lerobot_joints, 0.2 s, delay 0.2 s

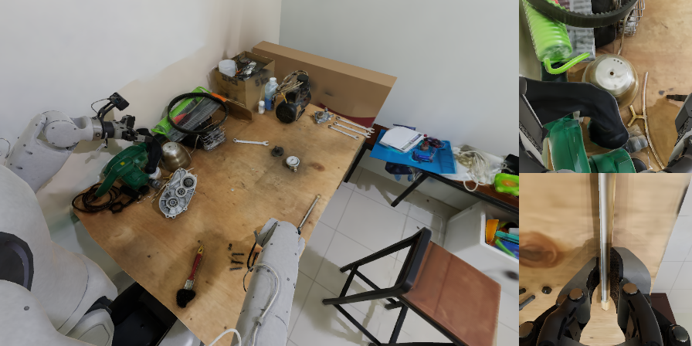R joints -35 -24 16 -82 -7 18 63, 368 -424 12, 0 0 -100, -2 -100 0, 9. L joints 89 -85 -93 -126 77 -7 -63, 460 234 222, 81 -15 -56, -17 -99 1, 121. Camera 190 -482 770, 50 34 -79, 56 -83 0
{"right_j1.pos": -34.6, "right_j2.pos": -24.2, "right_j3.pos": 16.2, "right_j4.pos": -82.3, "right_j5.pos": -7.3, "right_j6.pos": 18.2, "right_j7.pos": 62.9, "right_grip.pos": 7, "left_j1.pos": 88.8, "left_j2.pos": -84.7, "left_j3.pos": -92.8, "left_j4.pos": -126.4, "left_j5.pos": 77.4, "left_j6.pos": -7.1, "left_j7.pos": -62.8, "left_grip.pos": 100}

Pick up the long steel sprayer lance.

{"right_j1.pos": -33.6, "right_j2.pos": -23.3, "right_j3.pos": 16.5, "right_j4.pos": -83.0, "right_j5.pos": -7.3, "right_j6.pos": 18.0, "right_j7.pos": 64.4, "right_grip.pos": 0, "left_j1.pos": 88.8, "left_j2.pos": -84.7, "left_j3.pos": -92.8, "left_j4.pos": -126.4, "left_j5.pos": 77.4, "left_j6.pos": -7.1, "left_j7.pos": -62.8, "left_grip.pos": 100}
